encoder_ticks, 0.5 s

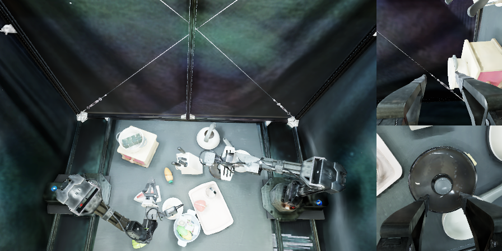R joints -21 -7 35 -8 50 -6, 134 -175 90, 16 13 -98, 97 -18 14, 39. L joints -31 18 24 71 109 -47, 29 145 213, 100 -7 -1, -1 -2 -100, 40. Camera -211 10 1227, 44 -1 -90, 2 -100 2
1811,1974,2451,1956,2619,1985,39,1691,2250,2324,2851,3293,1517,40

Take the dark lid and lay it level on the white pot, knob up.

1805,2030,2472,1940,2539,1997,38,1691,2250,2324,2851,3293,1517,38
